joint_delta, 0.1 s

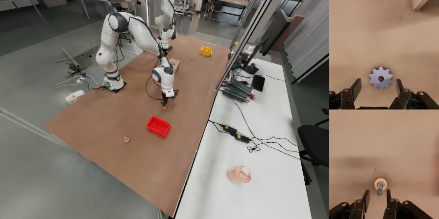R joints 29 29 -31 -118 23 140 -18, 590 -535 76, 0 -1 -100, 3 -100 1, 35. L joints -34 9 -23 -157 14 164 -65, 197 189 37, 1 0 -100, -10 -100 0, 69. Camera 853 -1147 882, -23 55 -80, 88 46 6

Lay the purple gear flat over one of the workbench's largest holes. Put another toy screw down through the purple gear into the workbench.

R492513508502509511492501 L485523521507533516474499
